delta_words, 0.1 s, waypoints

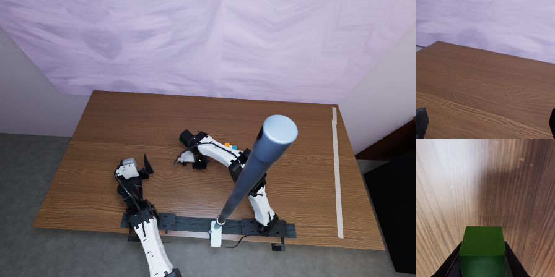R -18 939 371, 2 100 -1, 3 1 100, 25. L -300 803 340, -23 11 97, 97 -7 24, 96. Camera 1009, 2 87 49, 100 -2 0

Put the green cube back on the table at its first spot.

R left 2 down 8 away 1 tipleft 1 close 25 L right 0 tipaway 0 open 1
